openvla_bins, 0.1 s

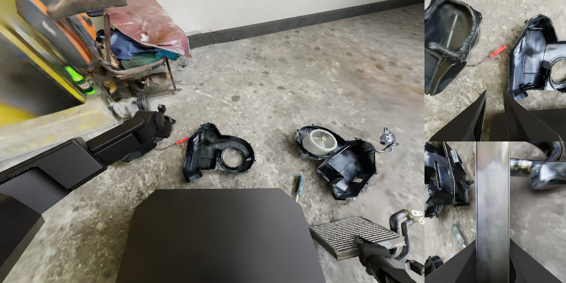R 603 411 515, 35 -7 93, 17 99 1, 31. L -226 -33 609, 1 28 96, 100 7 -3, 29. Base. Camera 751, 0 -50 -87

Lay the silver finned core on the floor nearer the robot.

128 129 130 128 128 129 0 129 129 128 127 128 130 75 128 128 128
